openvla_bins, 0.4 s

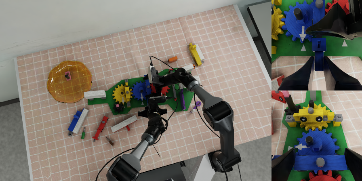R 57 -17 1169, -73 25 64, -10 -96 26, 92. L 79 90 1148, -6 -26 96, 99 -10 3, 17. Camera 1180, 0 -26 -97

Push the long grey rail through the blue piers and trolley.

128 126 118 128 127 128 229 128 128 128 128 128 128 0
